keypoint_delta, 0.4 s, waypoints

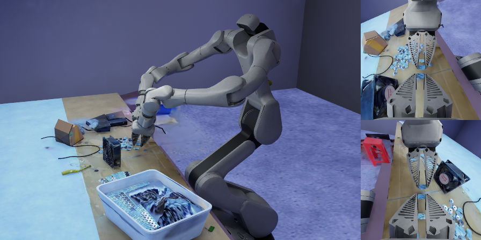R -207 759 1776, -9 73 -68, -97 -22 -10, 26. L -203 749 1727, -26 82 51, 96 24 12, 25. Camera 823, 0 34 94, 100 0 0

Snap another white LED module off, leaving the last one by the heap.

R485526569493488491543504498 L475528518457474518507489515
